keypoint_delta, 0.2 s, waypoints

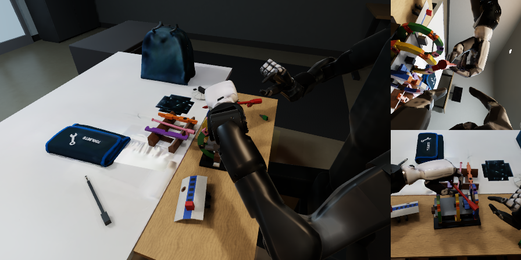R 210 348 636, -84 12 -53, 0 -98 -22, 31, tips 9 90 176, 9 142 189, -6 89 119, -24 94 123, -44 99 121. L 116 375 581, 34 77 54, -19 -50 84, 6, tips -13 108 174, -12 140 176, 3 103 116, 23 104 115, 41 111 118. Camera 570, 0 63 77, 100 0 0

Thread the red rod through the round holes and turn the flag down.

R505498494495501507488489521t500501500i500500500r500500500 L500500500501503495499497505t500499500i500501500
